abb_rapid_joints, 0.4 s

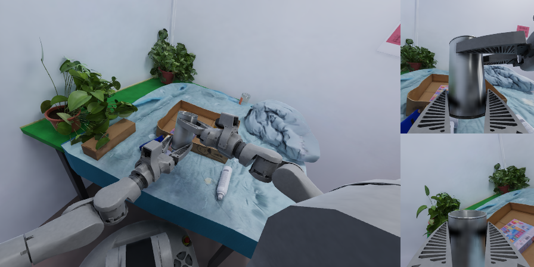R joints -108 -40 19 -135 61 -20 2, 389 -220 256, 90 39 -19, 32 -89 -31, 81. L joints 50 35 71 -103 -38 -11 15, 362 -194 173, 66 -75 -5, -74 -66 12, 83. Base. Head -24 41. Camera -109 0 632, 68 -40 -61, -35 -91 20
T_ROB_R: MoveAbsJ [-107.8,-39.9,19.3,-134.7,61.2,-20.0,1.6], vmax, fine, tool0;
T_ROB_R: g_MoveTo 81.4;
T_ROB_L: MoveAbsJ [49.9,34.5,70.6,-103.4,-38.3,-10.9,14.9], vmax, fine, tool0;
T_ROB_L: g_MoveTo 83.5;
Set_base [0.0,0.0,0.0];
Set_head [-24.1,41.1];

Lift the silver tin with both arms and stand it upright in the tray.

T_ROB_R: MoveAbsJ [-108.7,-37.8,13.5,-131.8,43.6,-4.7,8.7], vmax, fine, tool0;
T_ROB_R: g_MoveTo 71.1;
T_ROB_L: MoveAbsJ [52.2,24.0,69.9,-79.7,-27.2,-36.4,11.1], vmax, fine, tool0;
T_ROB_L: g_MoveTo 72.1;
Set_base [-0.1,0.1,0.0];
